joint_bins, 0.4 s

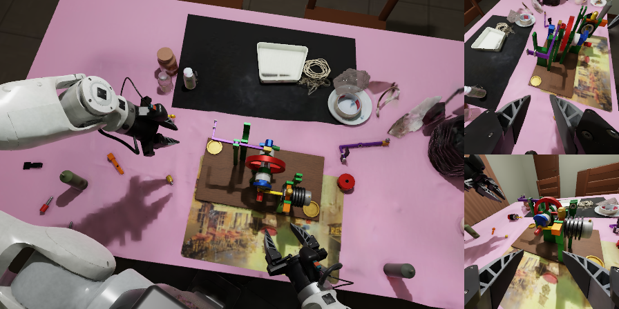R joints -53 -2 3 -140 63 -4 -9, 276 -71 152, 52 72 -46, 72 -66 -22, 66. L joints -95 -32 121 -122 -77 13 -28, 338 290 204, 34 -43 -84, -78 -63 0, 33. Camera 152 -5 960, 28 17 -95, 53 -85 0

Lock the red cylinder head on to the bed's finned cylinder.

141 153 144 127 100 154 169 214 128 128 128 128 128 128 128 109
